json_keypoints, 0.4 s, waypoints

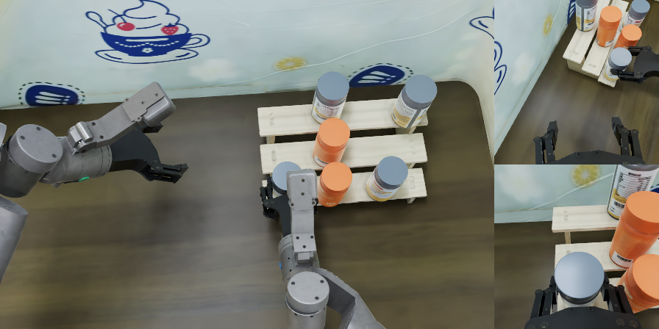R 467 -42 127, 87 0 -50, 0 -100 0, 51. L 489 143 271, 31 -59 -74, -89 -46 0, 72. Camera 134 50 1177, 33 -2 -94, -7 -100 0
{"right": {"points": [362.3, -42.2, 186.6, 466.6, -6.5, 127.3, 466.5, -77.6, 127.1]}, "left": {"points": [451.5, 214.7, 360.2, 448.6, 122.2, 271.1, 529.7, 164.7, 271.4]}}

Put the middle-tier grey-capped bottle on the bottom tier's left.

{"right": {"points": [361.3, -40.5, 180.6, 465.6, -6.4, 121.4, 465.6, -74.0, 121.1]}, "left": {"points": [451.3, 214.6, 360.1, 448.3, 122.0, 271.0, 530.0, 164.9, 271.4]}}
